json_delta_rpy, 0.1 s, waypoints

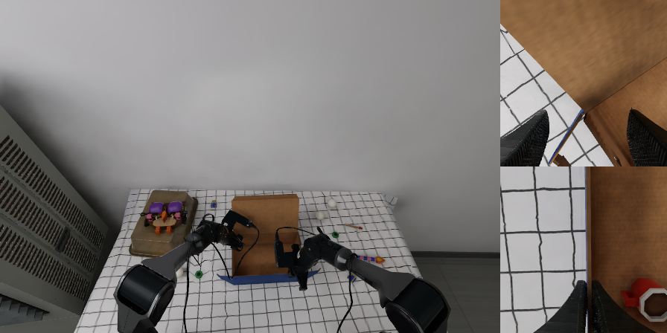R 223 -94 87, -2 21 -98, 100 7 0, 3. L 350 122 95, 35 -20 -91, -51 -86 0, 58. Camera -67 48 936, 69 1 -73, 1 -100 0

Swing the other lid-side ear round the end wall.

{"right": {"position": {"x": -2.6, "y": -2.4, "z": -9.9}, "rotation": {"roll": -0.6, "pitch": 0.3, "yaw": 0.1}, "grip": 0.00}, "left": {"position": {"x": -2.3, "y": -0.2, "z": -10.4}, "rotation": {"roll": -0.5, "pitch": 0.1, "yaw": 4.7}, "grip": 0.47}}
